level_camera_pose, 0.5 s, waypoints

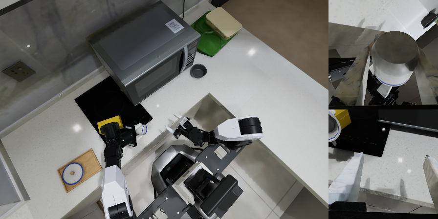R 38 784 224, -75 27 60, 63 1 78, 75. L -125 805 183, 53 64 56, -8 -62 78, 52. Camera 926, 0 94 34, 100 0 0
R509696306425527560563501578075 L469701296553564556492438578052

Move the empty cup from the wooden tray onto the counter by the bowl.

R509696306425527560563501578076 L481702303571548552491433574011
